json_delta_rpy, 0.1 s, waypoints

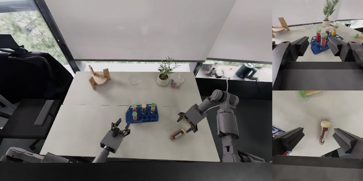R 452 -305 72, -8 25 -96, -83 -55 -7, 74. L 451 92 151, 86 -36 -36, -38 -92 0, 52. Base. Camera 108 0 945, 60 2 -80, 0 -100 -2

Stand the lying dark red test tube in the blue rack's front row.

{"right": {"position": {"x": -23.0, "y": 12.9, "z": 1.7}, "rotation": {"roll": 0.5, "pitch": 4.5, "yaw": -2.8}}, "left": {"position": {"x": 0.1, "y": 0.5, "z": 0.3}, "rotation": {"roll": 0.0, "pitch": 0.5, "yaw": 0.0}}, "base": {"forward": -0.5, "left": 0.1, "turn_left": 0.0}}
